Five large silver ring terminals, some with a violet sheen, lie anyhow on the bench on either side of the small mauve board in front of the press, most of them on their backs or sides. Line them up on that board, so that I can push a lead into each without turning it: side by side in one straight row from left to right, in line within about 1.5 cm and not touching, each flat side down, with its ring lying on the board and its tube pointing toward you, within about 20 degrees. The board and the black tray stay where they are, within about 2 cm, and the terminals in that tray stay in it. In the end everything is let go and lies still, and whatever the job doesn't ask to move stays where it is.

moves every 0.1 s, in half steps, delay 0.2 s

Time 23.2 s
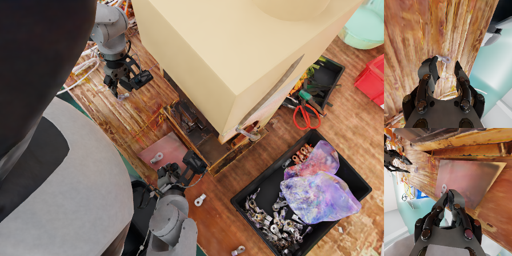C571 R482727297487566574562564455002e480663175 L437732360498593463434471431036e377632366

R489526512 L479494510497606462500e544426534
R496516507 L477492506494618458500e537440524
R499510504 L474492500493630457500e533450519
R499506504 L470492495492638458500e531458515
R498504503 L467492492493642460500e526466512
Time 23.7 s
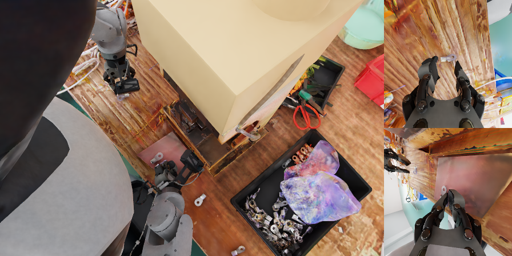C571 R480732300486565575559566454002e478665179 L439733364502594465403494478036e385617374

R498502503 L466492494495638461500e519474508
R498500503502500501514 L472494498495624463500
R498496503502500501506 L484498502496600466500
R503496499 L496500502497572472500
R506500494 L496500502499554480500
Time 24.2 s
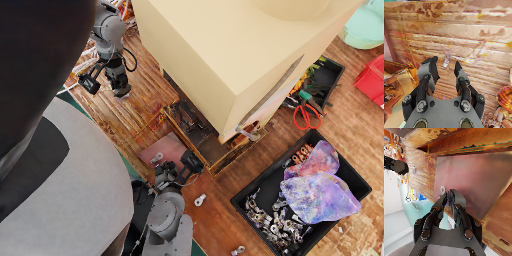C571 R479733300486564575559567454007e478666179 L439733363497592461438529573036e390611377

R509500489 L499500502499528490500
R512500486 L502500501499506497500
R512500486e495494489
R512500486e494494491 Le517486504
R511492488 Le518482505
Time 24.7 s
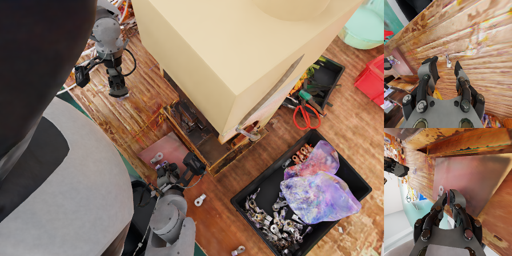C571 R481733298486564575559567454006e478665177 L440732363496592461469536588036e391610377

R509484489 L497498505
R507478490
R506476492
R503482495
R502486497500500500516 Le519486503
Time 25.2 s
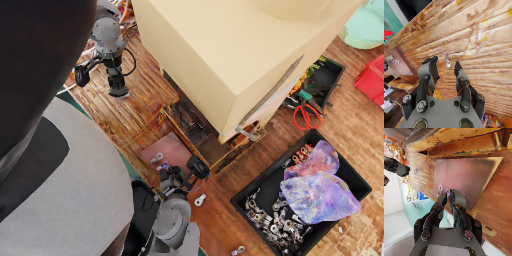C571 R484729296486564575559567454006e478663175 L440732363496592461469535588036e393608377

R501486498500500500516 Le522484503
R501486498500500500510
R501488498
R499490497
R501490498500500500519
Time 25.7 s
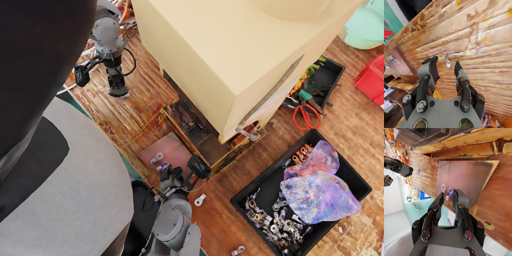C571 R484726295486564575559567454021e479662173 L440732363496592461469536588036e395606378

R501490498500500500519
R500490500500500500511 Le518488502
R498496499 Le518490502
hold
hold
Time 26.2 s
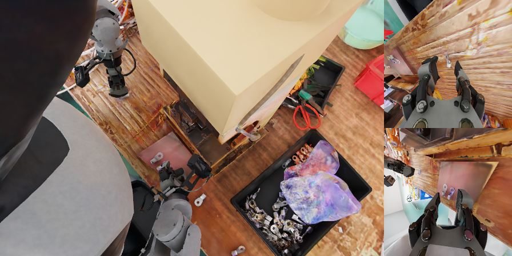C571 R484724295486564575559567454039e479661172 L440732363496592461469536588036e397605378

hold
R516494479494496498500 L499510497
R533490462489494498500 L499518494
R546490449486490493500 L497522491502500501494
R546494442479486491500 L497522491500500500494
R536496457483488493500 L497518493
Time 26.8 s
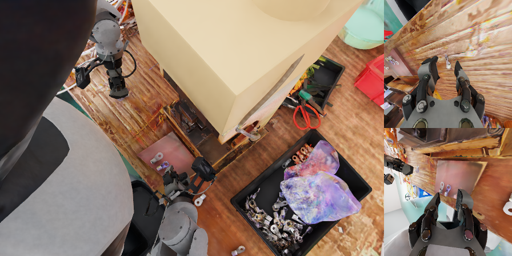C571 R487722291485567572560565453039e482660171 L440734362496592461469536588036e398606378

R545496468483488493500 L498514496500500500495e522502500
R556496465477484495500 L501514496500500500495e524500499
R567494460477482492500 L498510499
R566494458478482493500 L499508502
R541498474489490495500e527494503 L498504499
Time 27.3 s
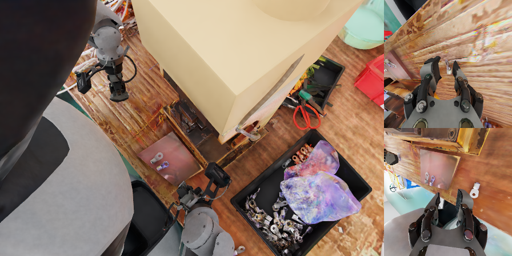C571 R499722278479582553570551450039e495656168 L440738360496592461469536588026e402607378

R534498477491492496500e516496501 L498504499
R525500469487490501500
R527500482499474487500 L500502500502500501487
R515500496508458477500 L500500500502500501487
R501500498514438471500 L500500500500500500480
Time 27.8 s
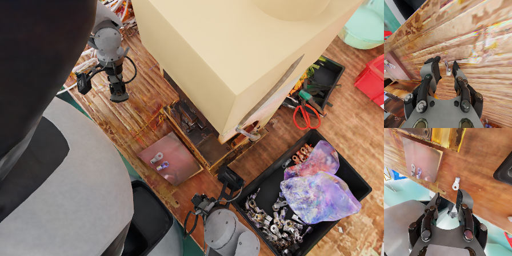C571 R508722270476588541578543454039e504653168 L439739360496592462469535588023e402608378

R500498500519424464500 L500500500500500500486e514494500
R502500497518422462500 Le514494500
R501500498518422462500
R503500499520420463496 L499496502
R500498500520420463500 L499490502
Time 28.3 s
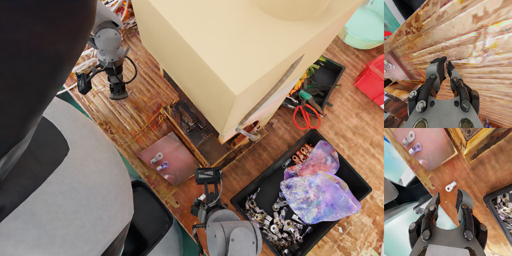C571 R508722270478589540597517517039e513647168 L439739360496592462469535588002e404607378

R502500497518422462500e516488501 L500478500
R498500499519422464500e519486503 L500470500
R499500502519422464500 L500464500
R502500497518422462500 L500462500
R502500497519422464500 L500478500
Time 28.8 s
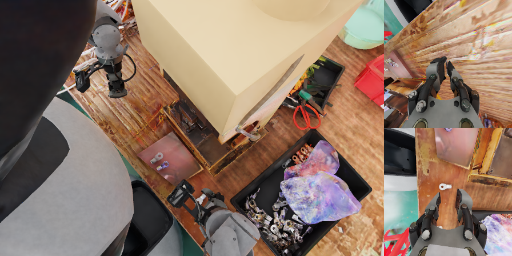C571 R508721270479589541558478578036e519642168 L439735360496592462469535588002e402604378

R499500497519420464500 L500492500
R505500496518422462500
R504500498518422462500 Le512492501
R503500499515436469500 Le514492500
R503500499511450476500
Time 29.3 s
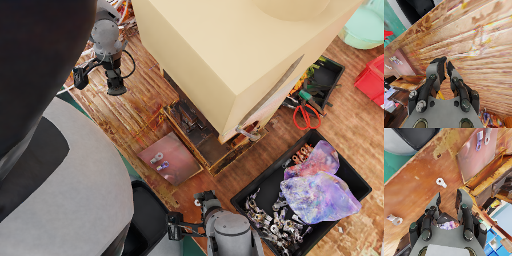C571 R508722270480588542480454586036e528636171 L440731360496592462469535588002e400601378

R509500501496466488500
R513498506483478496500
R520496520479480498500e535516559
R521498523476476501500e545512578
R526504527476474501500
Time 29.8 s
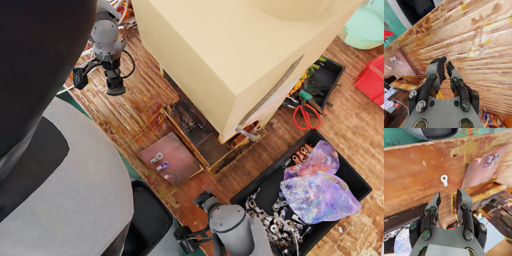C571 R509722269476592531444461573036e532635177 L439731360496592462469535588002e401600378

R523510527476474501500
R512518522484482502500
R504518519492490502500
R498518506494494501500e519490537
R498514506497494501500e518484531
